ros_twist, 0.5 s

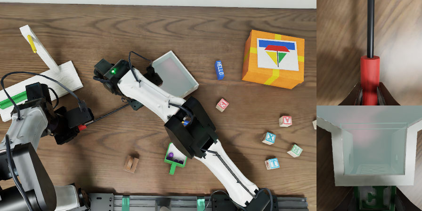R 359 74 18, 18 -26 -95, -81 -59 1, 30. L 235 292 33, 9 -21 -97, -88 -48 2, 16. Camera 27 30 892, 33 -1 -95, 1 -100 2

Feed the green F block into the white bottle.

right_twist: {linear: {x: -0.001, y: -0.002, z: -0.002}, angular: {x: 0.00, y: 0.00, z: -0.01}}
right_gripper: {position: 0.063}
left_twist: {linear: {x: 0.000, y: 0.000, z: 0.000}, angular: {x: 0.00, y: 0.00, z: 0.00}}
left_gripper: {position: 0.000}
